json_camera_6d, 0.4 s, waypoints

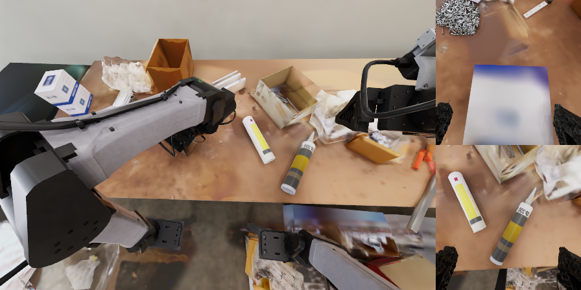R 298 -51 285, 5 -2 100, 99 10 -5, 94. L -134 -51 477, -59 1 80, 49 -79 38, 93. Camera 551, -3 -43 -90
{"right": {"position": [0.298, -0.051, 0.285], "rotation": [0.094, -0.995, -0.025, 0.994, 0.096, -0.049], "gripper": 0.094}, "left": {"position": [-0.134, -0.051, 0.477], "rotation": [-0.637, -0.619, -0.460, 0.492, -0.785, 0.376], "gripper": 0.093}}

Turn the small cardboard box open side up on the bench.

{"right": {"position": [0.298, -0.051, 0.285], "rotation": [0.094, -0.995, -0.026, 0.994, 0.095, -0.048], "gripper": 0.094}, "left": {"position": [-0.133, -0.053, 0.485], "rotation": [-0.635, -0.625, -0.454, 0.510, -0.781, 0.361], "gripper": 0.094}}
